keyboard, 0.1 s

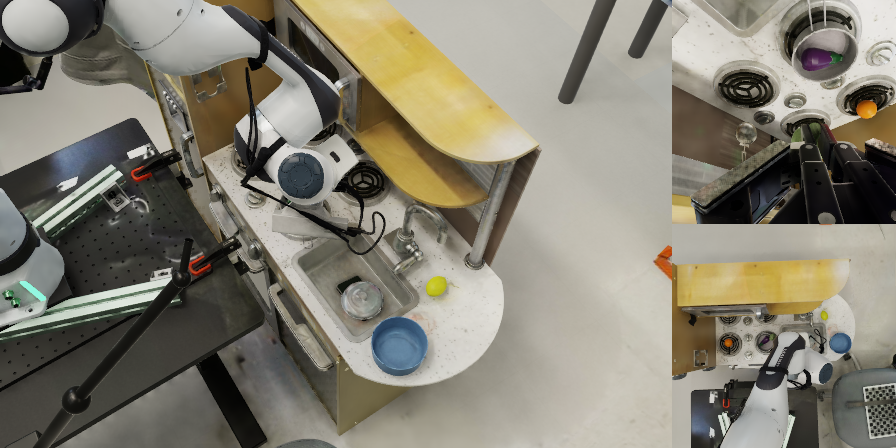R -40 1087 797, 3 82 57, -99 -4 11, 11. Camera 1363, 0 84 54, 100 0 0

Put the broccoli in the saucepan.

> a3 f7 w2 k1 q2 x11
